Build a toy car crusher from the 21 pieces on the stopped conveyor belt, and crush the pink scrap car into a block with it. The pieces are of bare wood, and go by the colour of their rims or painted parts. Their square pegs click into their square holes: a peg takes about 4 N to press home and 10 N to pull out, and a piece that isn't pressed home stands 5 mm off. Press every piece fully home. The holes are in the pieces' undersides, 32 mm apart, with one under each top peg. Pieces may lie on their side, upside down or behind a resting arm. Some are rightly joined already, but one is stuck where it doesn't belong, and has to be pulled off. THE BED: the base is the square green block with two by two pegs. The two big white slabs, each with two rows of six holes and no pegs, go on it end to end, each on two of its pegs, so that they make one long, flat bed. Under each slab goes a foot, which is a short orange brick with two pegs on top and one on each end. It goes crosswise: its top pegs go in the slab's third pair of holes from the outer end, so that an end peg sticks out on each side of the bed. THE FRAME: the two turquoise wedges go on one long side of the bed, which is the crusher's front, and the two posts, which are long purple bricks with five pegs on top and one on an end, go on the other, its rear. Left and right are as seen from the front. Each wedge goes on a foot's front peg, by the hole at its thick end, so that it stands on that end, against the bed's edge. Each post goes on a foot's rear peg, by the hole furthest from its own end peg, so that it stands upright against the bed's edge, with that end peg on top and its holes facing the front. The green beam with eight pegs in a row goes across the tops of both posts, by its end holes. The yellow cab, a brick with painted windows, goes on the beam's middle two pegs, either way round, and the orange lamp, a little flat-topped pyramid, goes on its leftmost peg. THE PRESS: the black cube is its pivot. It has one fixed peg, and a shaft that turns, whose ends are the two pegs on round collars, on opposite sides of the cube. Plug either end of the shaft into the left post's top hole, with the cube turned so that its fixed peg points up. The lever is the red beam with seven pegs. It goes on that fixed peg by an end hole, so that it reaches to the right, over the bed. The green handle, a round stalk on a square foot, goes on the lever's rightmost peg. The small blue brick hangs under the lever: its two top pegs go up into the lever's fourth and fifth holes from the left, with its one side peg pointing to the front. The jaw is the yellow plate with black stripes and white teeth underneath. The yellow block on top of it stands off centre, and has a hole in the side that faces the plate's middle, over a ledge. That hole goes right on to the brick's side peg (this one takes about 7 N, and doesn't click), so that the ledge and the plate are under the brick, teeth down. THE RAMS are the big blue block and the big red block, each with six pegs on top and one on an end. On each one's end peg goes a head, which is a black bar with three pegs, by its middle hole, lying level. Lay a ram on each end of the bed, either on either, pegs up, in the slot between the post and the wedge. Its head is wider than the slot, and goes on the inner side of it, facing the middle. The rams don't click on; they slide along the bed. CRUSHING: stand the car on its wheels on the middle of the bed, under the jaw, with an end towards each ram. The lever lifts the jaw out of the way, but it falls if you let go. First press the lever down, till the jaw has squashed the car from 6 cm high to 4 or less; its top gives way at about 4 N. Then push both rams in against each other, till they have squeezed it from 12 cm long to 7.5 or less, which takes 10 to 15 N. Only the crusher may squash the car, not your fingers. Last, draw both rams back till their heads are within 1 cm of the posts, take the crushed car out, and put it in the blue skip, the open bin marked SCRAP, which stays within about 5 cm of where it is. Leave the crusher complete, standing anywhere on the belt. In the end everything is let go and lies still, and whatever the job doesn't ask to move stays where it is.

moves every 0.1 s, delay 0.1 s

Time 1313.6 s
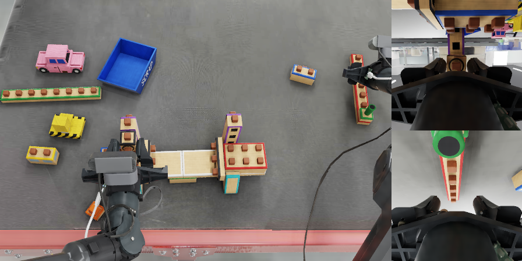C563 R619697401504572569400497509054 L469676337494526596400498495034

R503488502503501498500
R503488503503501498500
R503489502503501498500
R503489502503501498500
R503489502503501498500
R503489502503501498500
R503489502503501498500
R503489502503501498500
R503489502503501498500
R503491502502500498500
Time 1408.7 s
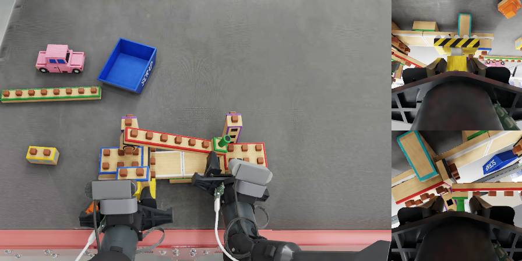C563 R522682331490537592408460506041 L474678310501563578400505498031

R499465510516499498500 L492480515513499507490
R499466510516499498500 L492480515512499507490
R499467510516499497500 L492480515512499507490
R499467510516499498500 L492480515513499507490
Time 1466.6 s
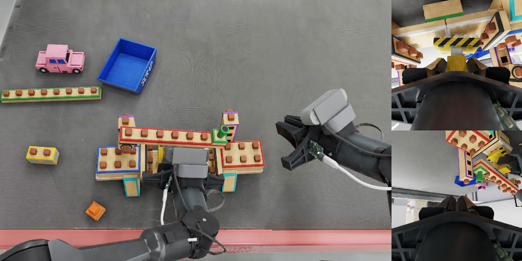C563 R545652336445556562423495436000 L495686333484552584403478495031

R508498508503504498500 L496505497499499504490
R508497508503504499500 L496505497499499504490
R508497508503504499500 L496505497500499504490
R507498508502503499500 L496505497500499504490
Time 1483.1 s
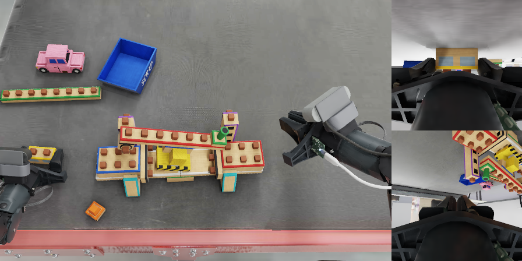C563 R547651338448556565421498439000 L414706345506545589400499507063

L496492504503498499490
L496491504503498499490
L496491504503498499490
L496492505503498499490
L496492505503498499490
L496491504503498499490
L496491504503498499490
L496492504503498499490
L497484508503498499490
L497475512503498499490
L495465521504497501490
L494457527506496502490
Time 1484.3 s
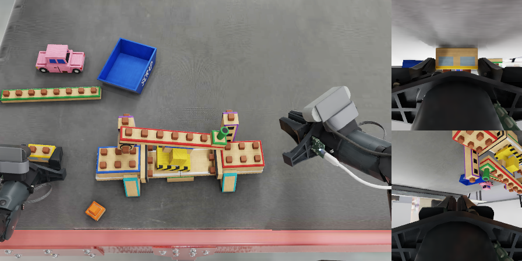C563 R547651338448556565421498439000 L413704346506546589400499507063

L493457532507495503490
L492460535508494502490
L493470525506494501490
L494478514505496500490
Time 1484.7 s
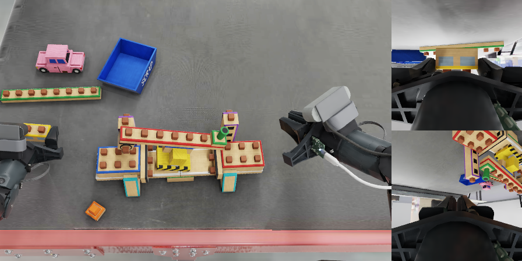C563 R547651338448556565421498439000 L411695356502543590400495504063

L496487505503497499490
L497488504503498499490
L497488504504498499490
L497487504504498499490
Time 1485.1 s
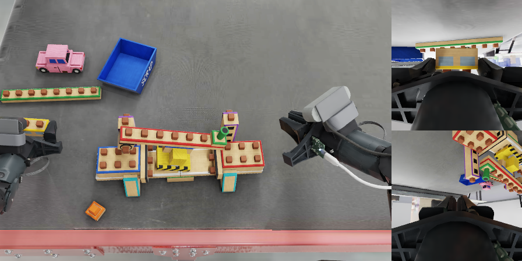C563 R547651338448556565421498439000 L411694357500542591400494503063

L497487504504498499490
L497487504504498499490
L497487504504498499490
L497487504504498499490
L497487504504498499490
L497487504504498499490
L498488504504498499490
L498489502503499499490
L500491502
L500492501
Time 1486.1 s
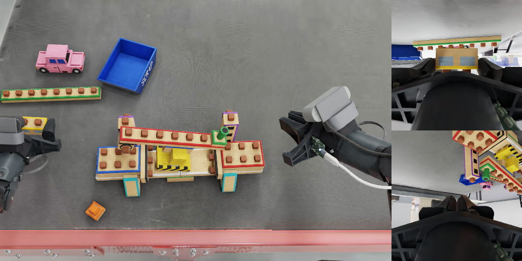C563 R547651338448556565421498439000 L410693358499541591400495501063

L500492501
L500493501
L500493501
L500493500
L500493500
L500493501
L500493501
L500493500
L500493500
L500493500
L500491509503498501490
L499488517504498502490
L499489520504497502490
L499496518501498502490
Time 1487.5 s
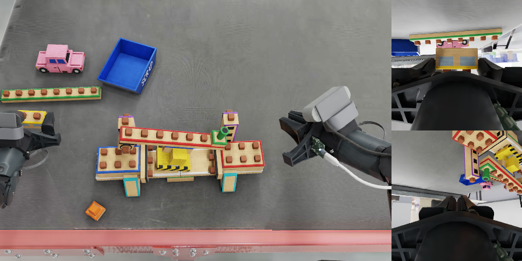C563 R547651338448556565421498439000 L410690361497538593400493500063

L500500514500498501490
L500501511
L501500510500499501490
L501500509
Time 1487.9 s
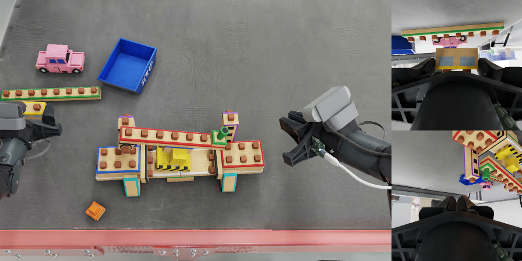C563 R547651338448556565421498439000 L409689366495537593400492497063

L502499509500499501490
L502499509
L502499507500499501490
L501499504
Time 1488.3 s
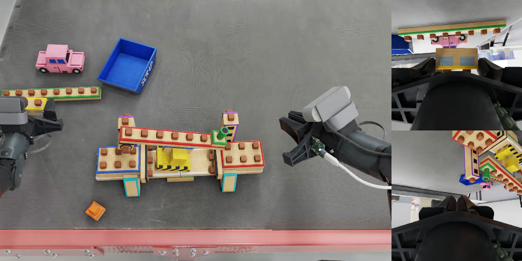C563 R547651338448556565421498439000 L409689369493537593400492496063

hold
hold
hold
hold
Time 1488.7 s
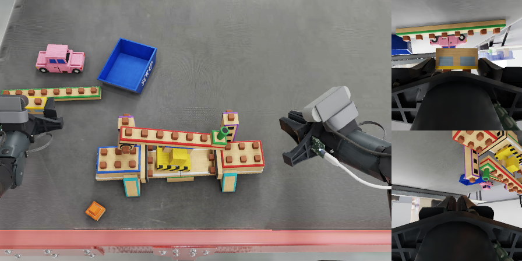C563 R547651338448556565421498439000 L409689369493537593400491496063

hold
hold
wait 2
L502500511501499501490
L503499522501498501490
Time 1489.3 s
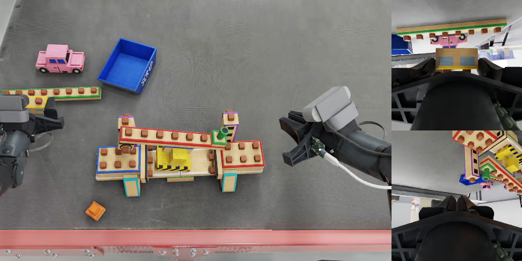C563 R547651338448556565421498439000 L409689370493537593401491496063

L505501529501498502490
L505503528
L504503524501498501490
L503502519
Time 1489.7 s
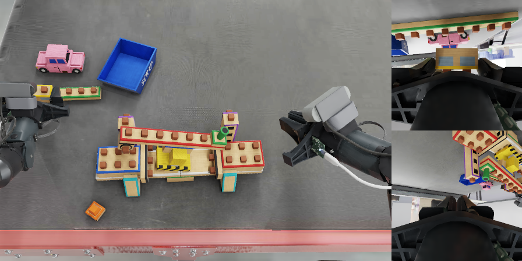C563 R547651338448556565421498439000 L410690379490536593401489494063

L502501515
L502500512
L502499510
L502497508
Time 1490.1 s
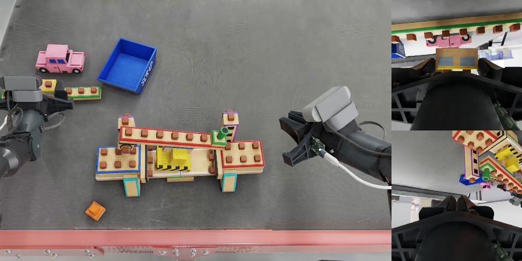C563 R547651338448556565421498439000 L411693384489536593401489493063

L502497508
L502497508
L502496508
L501495505
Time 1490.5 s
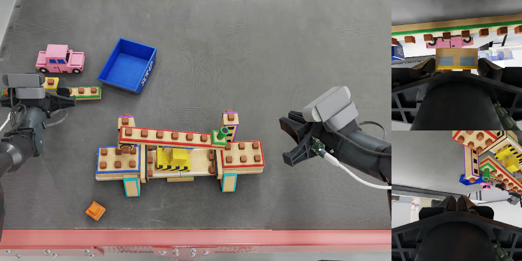C563 R547651338448556565421498439000 L411695387489537592401489493063

L501493502
L501492500
L500491500
L500491500
L501491500
L501491500
L500491500
L500491500
L500491500
L500491500
L500491500
L500492500
L500495500
L500498501
L500500501
L500502501502500501490
L500504501503500502490
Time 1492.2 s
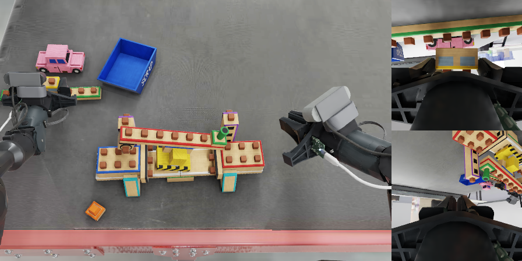C563 R547651338448556565421498439000 L411695388489536593401489493063

L501505501
L501505500
L501505499
L501505498
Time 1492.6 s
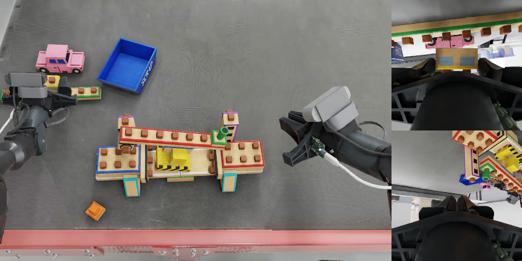C563 R547651338448556565421498439000 L411695389489534593401488493063

L501505498
L501505498
L500504498
L500505498
L500504499
L500503499
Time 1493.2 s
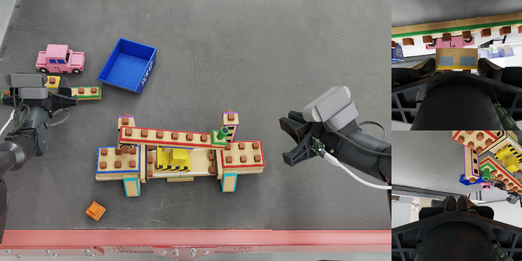C563 R547651338448556565421498439000 L411695389489534593401488493063

L500503499
L500503499
L500503499
L500503499
L500503500
L500502500
hold
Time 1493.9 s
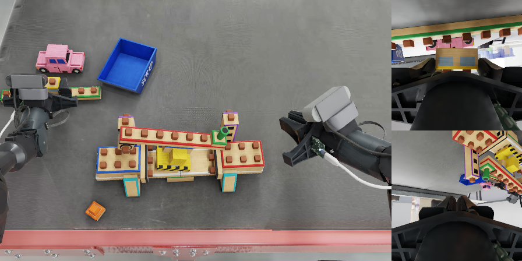C563 R547651338448556565421498439000 L411696388489534593401488493063

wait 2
L501501500499499499490
L501503500
L501506500
L500508500498499499490
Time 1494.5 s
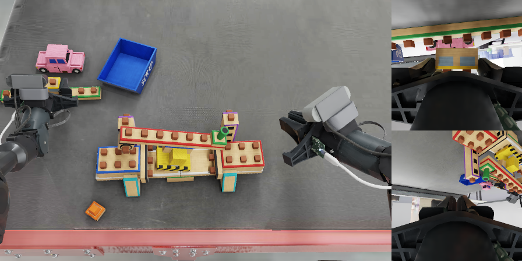C563 R547651338448556565421498439000 L411696388488534593401488492063

L500512498497499499490
L500514497496499499490
L501516496495500500490
L501517496494500500490
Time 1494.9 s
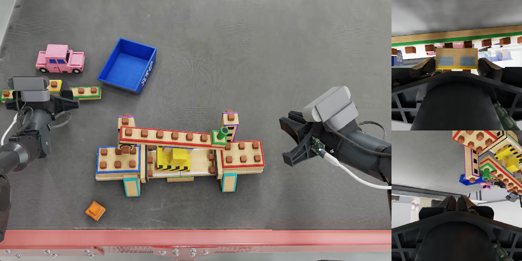C563 R547651338448556565421498439000 L411699388488536592401489491063

L501516497495501500490
L501515498496501500490
L500513501496501500490
L499512503496500500490
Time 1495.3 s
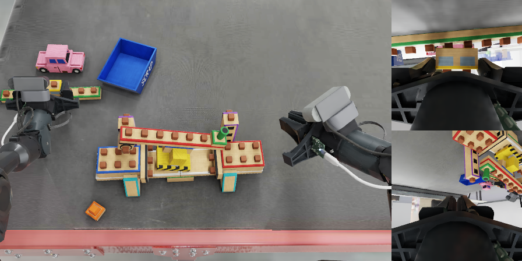C563 R547651338448556565421498439000 L411699388487536593401489491063

L498512504496500500490
L496511503496500500490
L494513501495500500490
L491513499495500500490
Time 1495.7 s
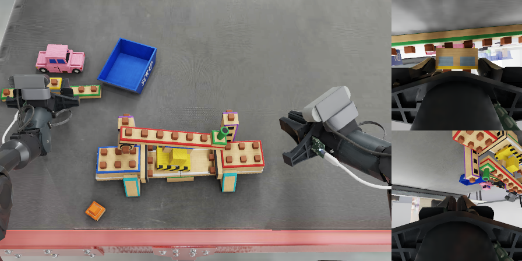C563 R547651338448556565421498439000 L411699390487535593401489491063

L491514498495501500490
L491515496494501499490
L492517495493501496490
L494520494491501494490
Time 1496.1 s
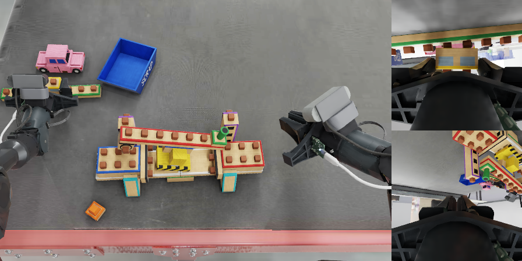C563 R547651338448556565421498439000 L410700390489536593401490492063

L497518495490503493490
L499518494488503493490
L499518494486501495490
L499518494485498497490
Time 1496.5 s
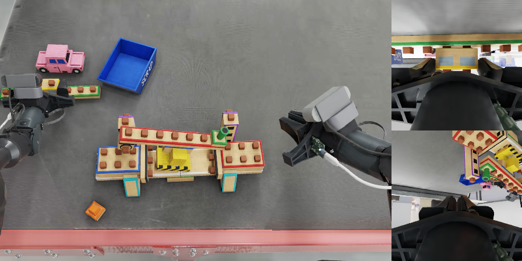C563 R547651338448556565421498439000 L410701390494540592400498495063

L499517493487498499490
L499517492490498499490
L499517492491499500490
L499517492492499500490
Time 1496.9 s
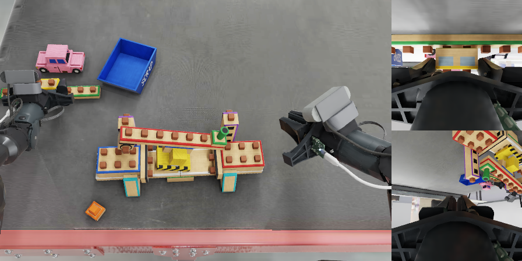C563 R547651338448556565421498439000 L409701390494544589400498494063

L499517492492499500490
L499517492492499500490
L499517492492499500490
L499517492492499500490
L499517492492499499490
L499517492492499499490
L499516492493499500490
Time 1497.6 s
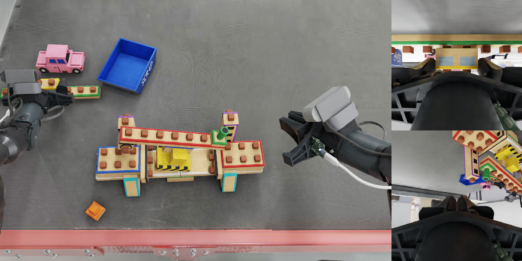C563 R547651338448556565421498439000 L409701390494545589400499494063

L499516492493499500490
L499516492493499500490
L499531488489499500490
L498546484485499501490
L497557478480498501490
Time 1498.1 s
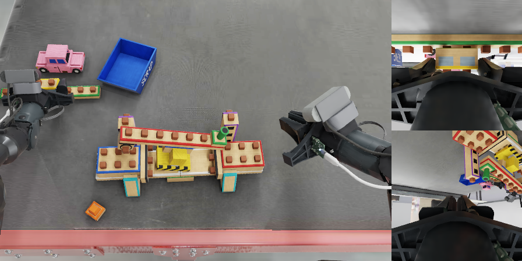C563 R547651338448556565421498439000 L409701390494545589400499494063

L497569471475498501490
L497567471476498500490
L497568470475498499490
L496573466473499501490
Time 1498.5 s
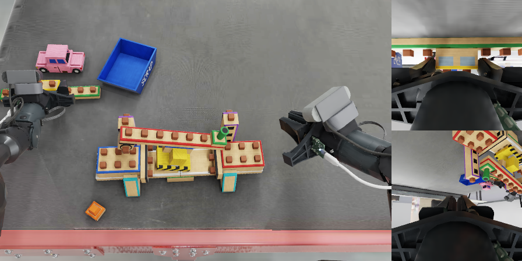C563 R547651338448556565421498439000 L410702390493546588400498493063

L497572467474500503490
L497570467475500502490
L497570467475500503490
L497570467475500502490
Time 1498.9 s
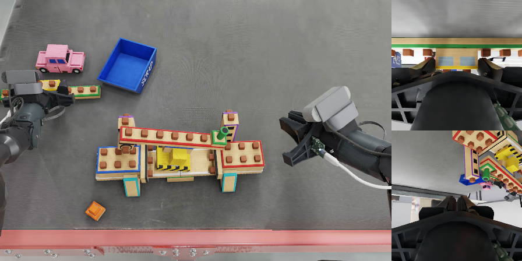C563 R547651338448556565421498439000 L409702390493547588400499493063

L497570467474501503490
L497570467475501502490
L496570467475500502490
L496570467475500502490
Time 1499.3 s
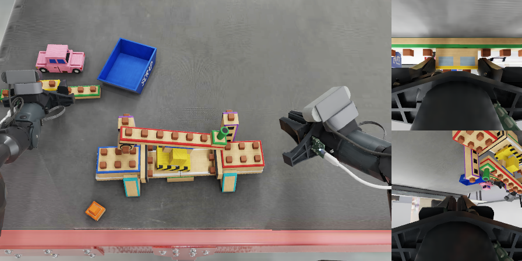C563 R547651338448556565421498439000 L409702390493547588400499493063

L497570467475500502490
L497570467475500502490
L497570467475500502490
L496570467475500502490
L496570467475500502490
L500500500500500500490
hold
L499510497497500500490
L500510497497500500490
L500502494497500500490
L501494491497501500490
L505482487497502500490
L509469485
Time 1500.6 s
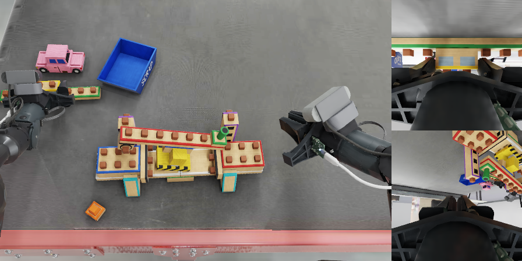C563 R547651338448556565421498439000 L410702389494548587400499494063

L517453486501502500490
L524440488505503499490
L531436488507504498490
L534439488506505498490
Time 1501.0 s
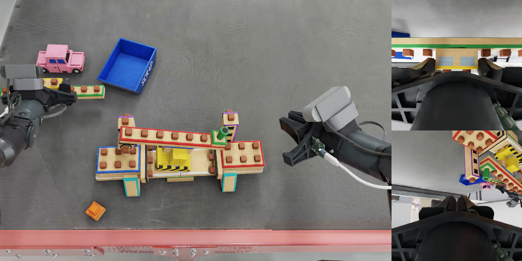C563 R547651338448556565421498439000 L416690384497549587400499497063

L539444487505505498490
L541448487504505498490
L545450487503506497490
L548453486501506497490
